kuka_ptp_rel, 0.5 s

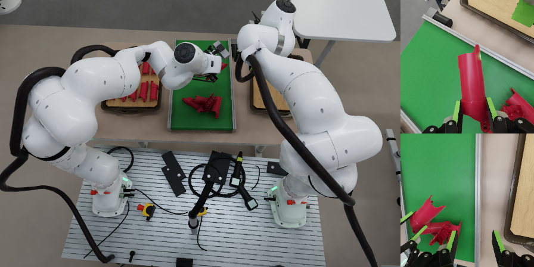R joints -31 -27 47 -127 34 118 2, 462 -176 222, 10 21 -97, 4 -98 -21, 57. L joints -19 -3 -26 -131 14 158 -6, 449 -26 178, 43 -24 -87, -73 -67 -17, 39. Camera -274 3 1085, 42 0 -91, 4 -100 1

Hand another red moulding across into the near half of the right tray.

R: PTP_REL {A1 -7.21, A2 6.37, A3 9.98, A4 11.89, A5 -2.51, A6 -6.95, A7 42.88}
R: GRIP(57.1)
L: PTP_REL {A1 -0.32, A2 -1.86, A3 -1.09, A4 -1.33, A5 2.56, A6 -0.09, A7 -4.21}
L: GRIP(0.0)
